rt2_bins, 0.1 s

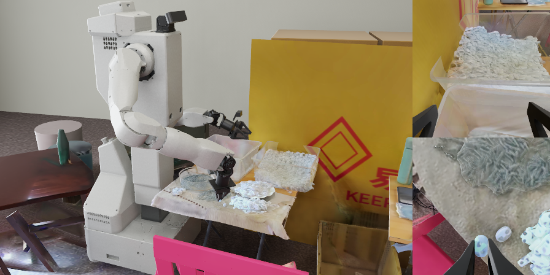R 435 -232 45, -19 18 -96, 71 71 -1, 13. L 441 247 181, 93 1 -37, 0 -100 -1, 89. Camera 893 -1730 902, -31 89 -34, 94 33 0

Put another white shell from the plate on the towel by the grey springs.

0 128 128 126 128 128 128 235 128 128 128 128 128 128 2
